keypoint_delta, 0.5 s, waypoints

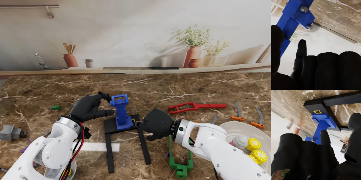R 41 553 309, -50 86 -3, 61 33 -72, 46, tips -8 -118 205, 7 -175 197, -25 -133 94, -8 -135 88, 8 -125 80. L -95 476 360, 94 24 23, -23 0 97, 33, tips -12 127 201, -1 166 192, -23 131 94, -13 128 84, 4 124 76. Camera 625, 0 73 69, 100 0 0

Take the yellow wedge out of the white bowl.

R500500500503501497497498503t500500500 L439482426472579481463582470t500500500i500499500
